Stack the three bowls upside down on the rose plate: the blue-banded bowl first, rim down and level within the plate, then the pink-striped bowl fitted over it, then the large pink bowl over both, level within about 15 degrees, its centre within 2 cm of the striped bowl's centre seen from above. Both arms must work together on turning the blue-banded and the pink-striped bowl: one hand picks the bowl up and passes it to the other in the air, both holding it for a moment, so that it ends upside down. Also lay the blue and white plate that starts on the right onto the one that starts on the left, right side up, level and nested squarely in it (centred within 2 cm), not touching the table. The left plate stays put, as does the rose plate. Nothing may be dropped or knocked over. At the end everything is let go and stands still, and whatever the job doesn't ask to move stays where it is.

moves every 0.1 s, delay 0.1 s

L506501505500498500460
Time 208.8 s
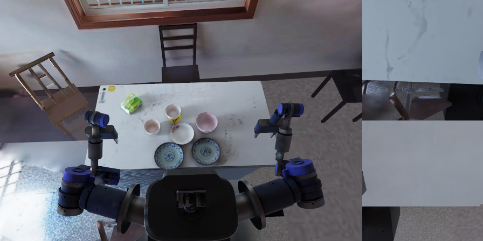C560 R618814397500600499600500504090e627798339 L378813386501600498600500506089e376799332

R501499502 L511501510501496500460
R501499502 L519501515501495499474
L524502519501493499491
L534503526502490499500
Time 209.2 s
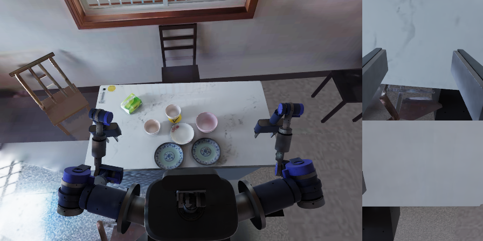C560 R618814397500600499600500504090e627798339 L386814392502600498599498515047e383798335

L543504533502487499500
L548504536502487498500
L549504537502487498500
L548505537502486498500
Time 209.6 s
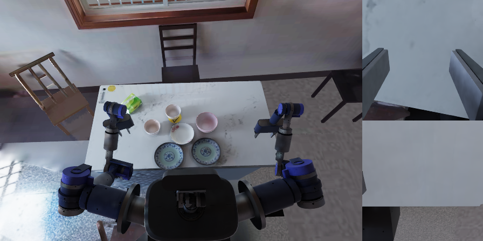C560 R618814397500600499600500504090e627798339 L406817407505600501593495536046e397795342

L548504537503486498500
L548504537503486498500
L549504537502486498500e522483517
L548504537502486498500e518481518
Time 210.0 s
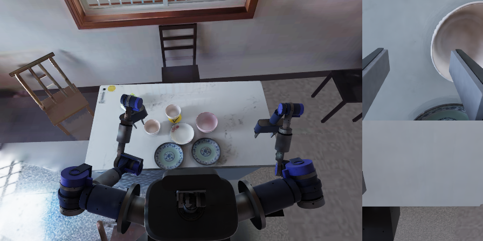C560 R618814397500600499600500504090e627798339 L427819423507600504582492557046e411788348

L547504537502487498500
L548503537502486498500
L547503536502486498500
L542503533502488499500e512476519
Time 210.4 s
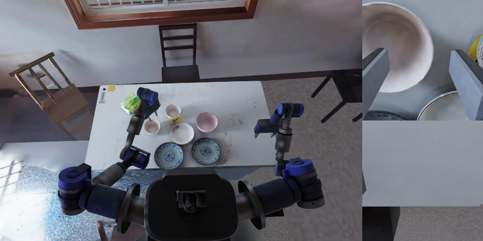C560 R618814397500600499600500504090e627798339 L447822439508599508567488573046e420779356

L537502530502489499500e507476520
L526501523502492499500
L518500518502495499500
L514500514501496499500
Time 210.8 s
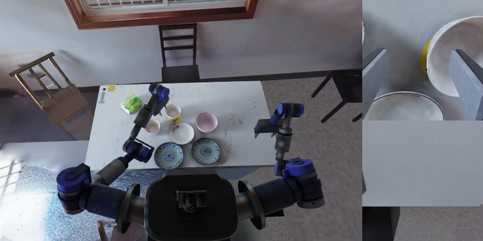C560 R618814397500600499600500504090e627798339 L460823449509599511557486581046e424770362

L511500512501496500500
L505499507e495494506
L500499503e492499504
L496500503
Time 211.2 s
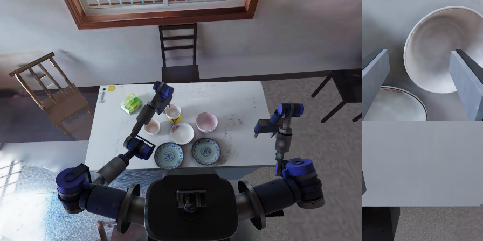C560 R618814397500600499600500504090e627798339 L464823452508599511554486583046e425767365

L497500503
L498500502
L498500502
hold
hold
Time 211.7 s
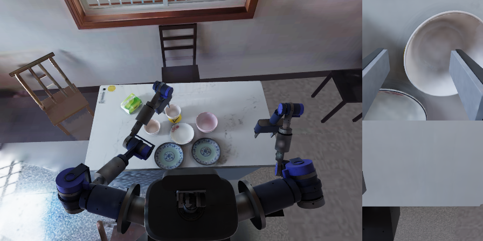C560 R618814397500600499600500504090e627798339 L463823452508599512554486583046e425767365

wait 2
L502504495500500500482
L504507490500500500482
L505516486500500500495
L507523484
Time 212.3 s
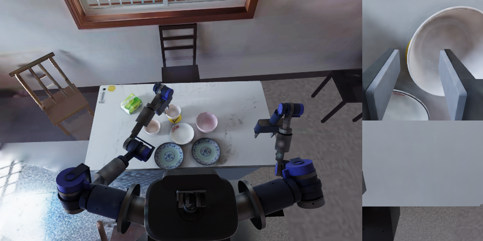C560 R618814397500600499600500504090e627798339 L465826449508599512554485583029e424770363

L506527492e491510495
L503528500e489503502
L499521502
L501513501
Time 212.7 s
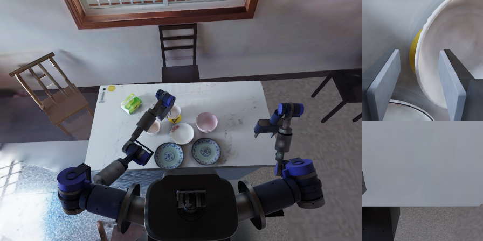C560 R618814397500600499600500504090e627798339 L466837447508599512554485583029e423773360

L501506501
hold
hold
hold
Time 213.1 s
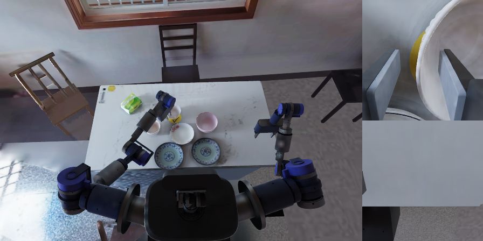C560 R618814397500600499600500504090e627798339 L466838447508599512554485583029e422773360

R500500500500500500483 L500500500500500500471
R500500500500500500483 L500500500500500500471
R500500500500500500495 L500500500500500500490
L500500500500500500494
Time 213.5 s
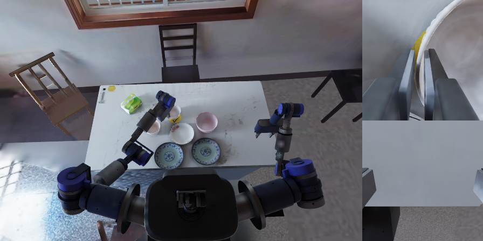C560 R618814397500600499600500504074e627798339 L466839447508599512554485583007e422773360

L500500500500500500494
L500500500500500500494
R492498501500500503500 L500495500
R485497502500500506500 L500489500
R478496503500500508500 L500476500
R474495503500500509500 L500466500
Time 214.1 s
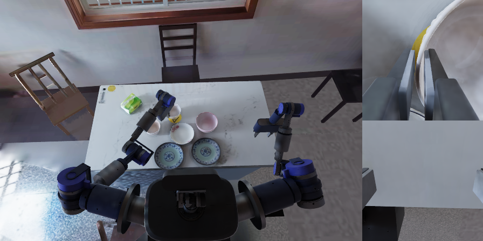C560 R612813397493600500600507504074e623798340 L466833447508599512554486583007e421774360

R462492505500500514500 L502460495504504493494e483508500
R453490506500500518500e475499507 L504458488507507487494e472523490
R446489506500500519500e472500505 L503475482508509483494
R445489507500500520500 L504489480510510481494
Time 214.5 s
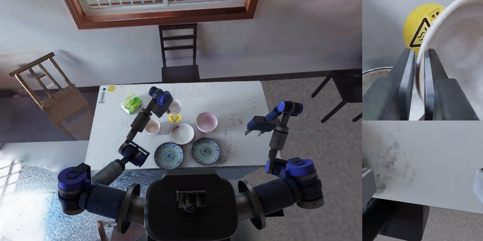C560 R593809399469595499595531504074e612798342 L469816443527594520558468575006e414780356

R443489507500500521500 L503495478510510480494
R443488507500500521500 L505494478510510480494e468533464
R443488507500500521500 L504495478509510480494e468529464
R443488507500500521500 L503494479510510480494
